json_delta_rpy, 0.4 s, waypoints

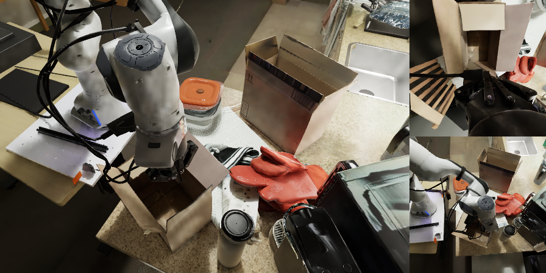R 464 -274 300, 5 3 -100, 45 89 5, 0. Camera 652 -551 845, -25 59 -77, 92 39 0

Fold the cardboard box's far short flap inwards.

{"arm": {"position": {"x": 63.8, "y": -31.9, "z": 0.8}, "rotation": {"roll": -2.2, "pitch": 3.1, "yaw": 0.3}}}
